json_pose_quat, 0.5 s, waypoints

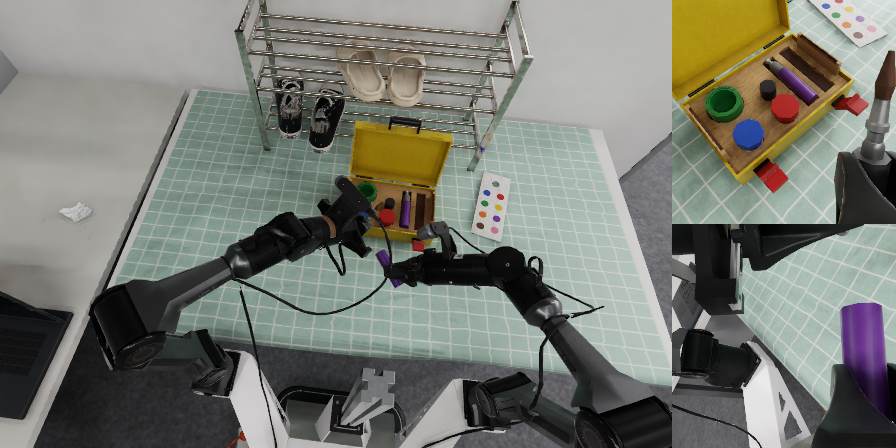R 194 -57 214, 13 81 -57, 53 -54 -65, 21. L 281 12 236, 55 -53 -64, -72 -70 -4, 17. Camera -117 40 910, 50 3 -87, 11 -99 3
{"right": {"position": [0.194, -0.057, 0.214], "rotation": [0.426, -0.860, -0.215, -0.183], "gripper": 0.021}, "left": {"position": [0.281, 0.012, 0.236], "rotation": [0.147, 0.832, -0.361, 0.396], "gripper": 0.017}}

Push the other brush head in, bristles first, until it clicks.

{"right": {"rotation": [0.425, -0.860, -0.215, -0.183], "gripper": 0.000}, "left": {"position": [0.279, 0.014, 0.231], "rotation": [-0.104, 0.491, -0.765, 0.405], "gripper": 0.000}}
